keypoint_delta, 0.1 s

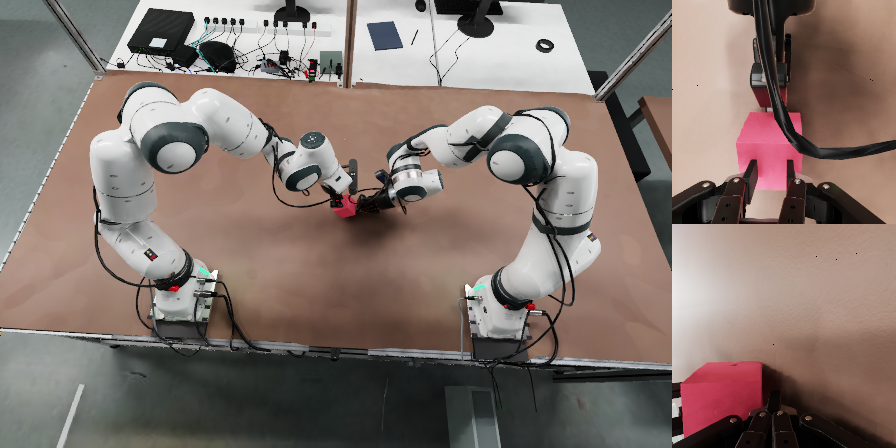R 96 1140 618, -76 65 3, 65 76 -2, 0. L 39 1080 619, 25 97 -1, -4 0 -100, 30. Camera 1154, 2 90 44, 100 -2 0

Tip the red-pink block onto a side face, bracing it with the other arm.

R505512501495494498501501498 L512506500502500499502500499
